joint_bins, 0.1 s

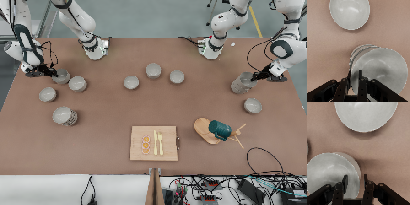R joints -22 8 -28 -151 19 150 -68, 256 -829 44, -1 14 -99, 3 -99 -14, 40. L joints 19 -5 17 -147 -7 135 40, 345 754 129, -2 -17 -99, 3 -99 17, 19. Camera 875 6 1047, -35 0 -94, 0 100 0

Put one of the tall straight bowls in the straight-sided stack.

128 128 128 128 128 128 128 115 128 128 128 128 128 128 128 0
